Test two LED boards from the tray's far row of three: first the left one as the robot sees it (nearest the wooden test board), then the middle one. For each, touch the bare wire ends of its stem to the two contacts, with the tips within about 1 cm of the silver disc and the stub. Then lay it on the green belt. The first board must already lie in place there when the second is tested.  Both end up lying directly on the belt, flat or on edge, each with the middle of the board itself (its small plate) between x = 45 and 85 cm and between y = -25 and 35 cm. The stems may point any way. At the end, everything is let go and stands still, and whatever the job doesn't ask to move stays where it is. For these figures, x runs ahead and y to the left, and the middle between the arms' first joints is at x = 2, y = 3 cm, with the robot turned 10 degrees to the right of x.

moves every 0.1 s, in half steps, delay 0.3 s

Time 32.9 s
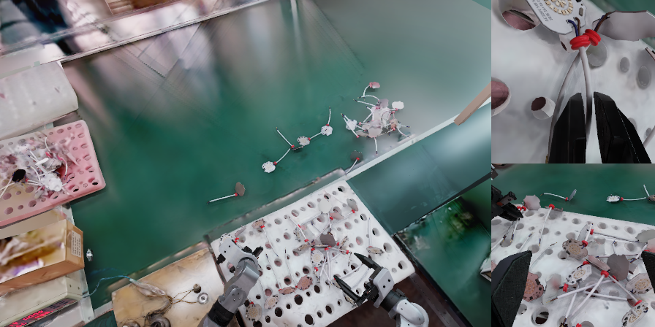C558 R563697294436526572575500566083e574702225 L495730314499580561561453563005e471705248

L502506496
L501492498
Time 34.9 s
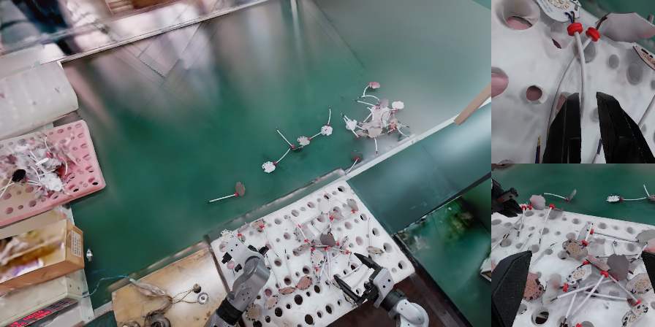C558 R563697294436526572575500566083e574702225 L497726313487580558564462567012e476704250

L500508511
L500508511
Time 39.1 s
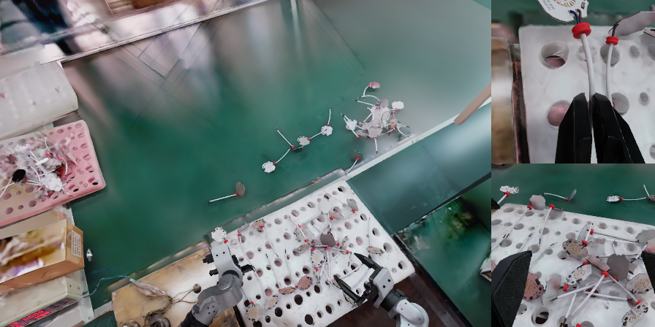C558 R563697294436526572575500566083e574702224 L485723305503574568593473526002e455702242

L477500473505542509499
L474502474505540509499
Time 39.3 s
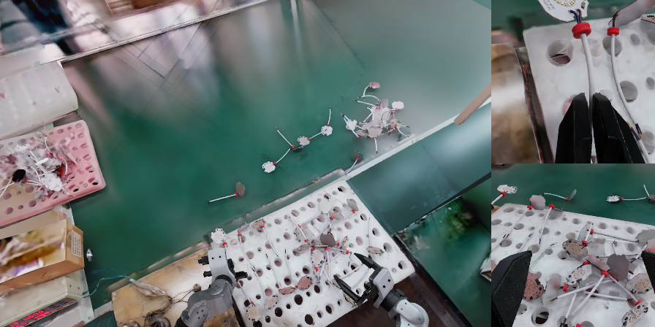C558 R563697294436526572575500566083e574702224 L482723303509572568596476513002e451701238

L477502477504540510499e477482473
L475502481506538511499e479482478
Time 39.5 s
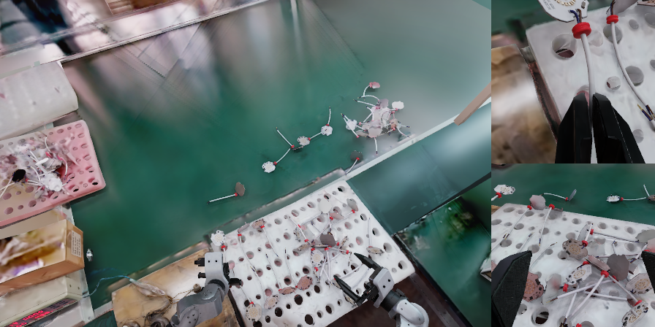C558 R563697294436526572575500566083e574702224 L480723300517572568598478499002e446698235

L478500486506538511499
L473502487505538513499
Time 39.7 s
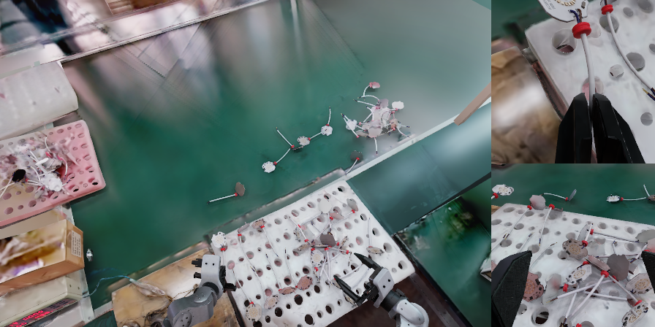C558 R563697294436526572575500566083e574702224 L479723298524571566597481486002e443696233

L480504490505538513499
L482506491505538515499
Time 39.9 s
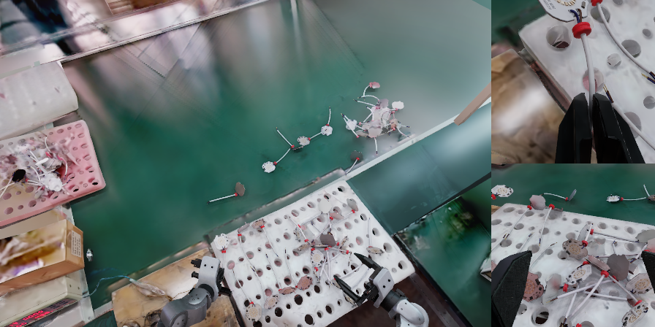C558 R563697294436526572575500566083e574702224 L478723296530571564595484473002e441694232

L482516497505526509499
L480522501502512505499
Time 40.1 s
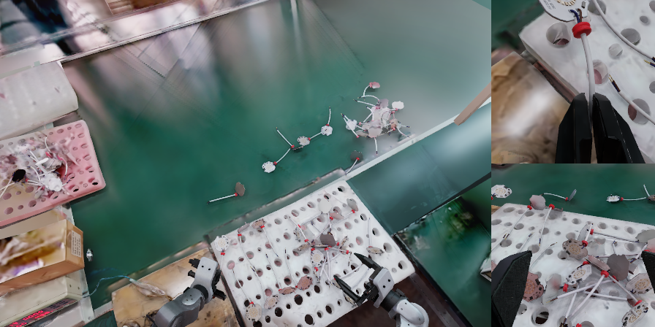C558 R563697294436526572575500566083e574702224 L476723295535571561592488462002e439692230

L481526503
L480524502
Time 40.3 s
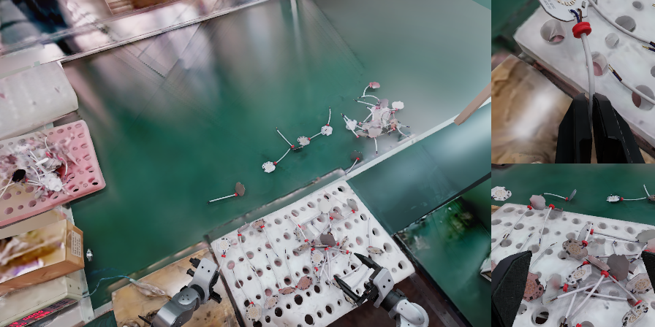C558 R563697294436526572575500566083e574702224 L475724294539572558587492451002e438689230

L481518503500498500499
L484516502
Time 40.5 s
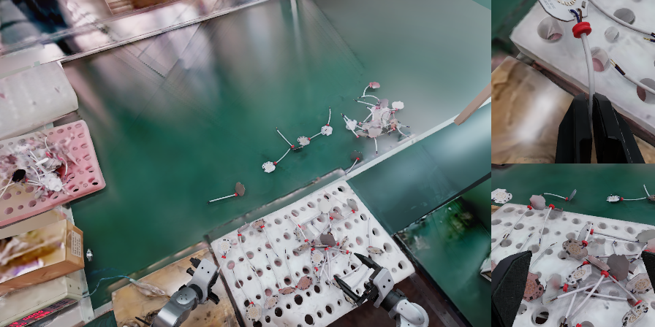C558 R563697294436526572575500566083e574702224 L475725294541572557585493447002e438689229

L486514503
L486516503
